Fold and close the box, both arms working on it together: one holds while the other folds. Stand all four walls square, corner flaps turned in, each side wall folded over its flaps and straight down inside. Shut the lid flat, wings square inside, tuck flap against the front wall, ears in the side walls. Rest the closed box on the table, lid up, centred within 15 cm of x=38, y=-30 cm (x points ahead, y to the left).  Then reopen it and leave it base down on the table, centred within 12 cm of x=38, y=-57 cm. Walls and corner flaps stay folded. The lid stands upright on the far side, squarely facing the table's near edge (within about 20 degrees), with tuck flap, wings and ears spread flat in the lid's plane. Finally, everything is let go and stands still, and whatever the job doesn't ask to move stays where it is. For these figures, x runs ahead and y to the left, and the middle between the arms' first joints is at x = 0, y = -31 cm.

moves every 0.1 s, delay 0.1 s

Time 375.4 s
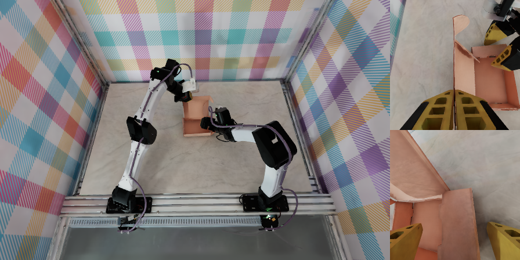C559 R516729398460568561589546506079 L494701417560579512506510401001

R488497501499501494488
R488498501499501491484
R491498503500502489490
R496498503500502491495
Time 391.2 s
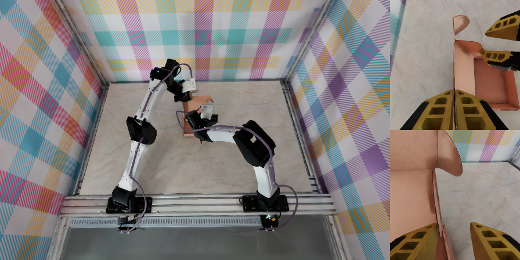C559 R519717404531544584595483474037 L494701417560579512506511401001

R498497502
R499498502
R499497502
R499498501
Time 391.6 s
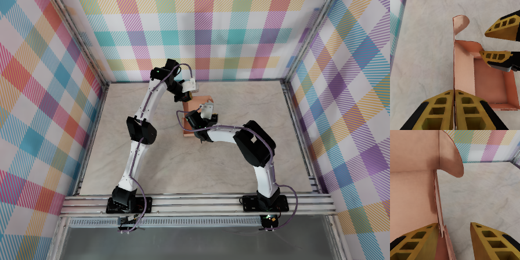C559 R519716404529544585596485475037 L494701417560579512506511401001

hold
hold
hold
hold
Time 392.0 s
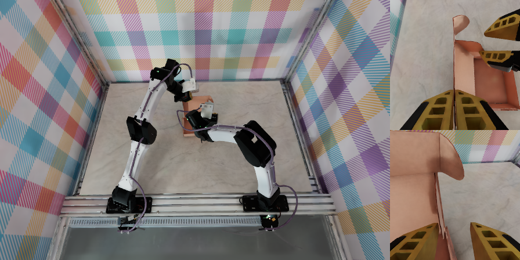C559 R518716405528544585596486475037 L494701417560579512506511401001

R496498495
R493495491
R493486483499494502500
R494478476499490504500
R498476479505487506500
R498478490511487507500
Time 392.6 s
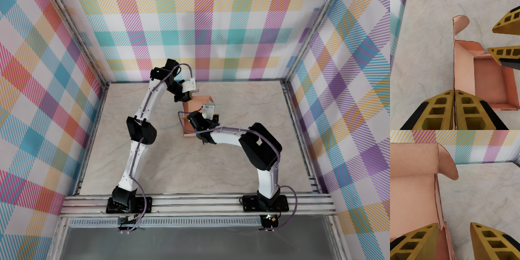C559 R519711400523544587597489480037 L494701417560579512506511401001

R499484499515488507500
R498485504517488507500
R498476517514489506500
R499466529511490506500
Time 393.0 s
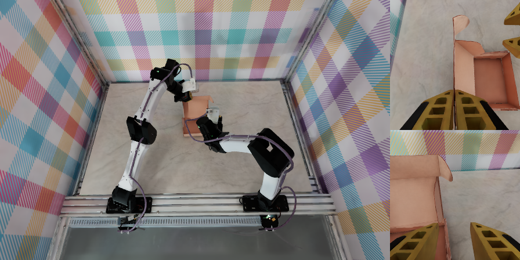C559 R521709397511537592599494491037 L494701417560579512506511401001

R496467534508493505500
R491475530506494504500
R486482525504495503500
R486491521502496502500
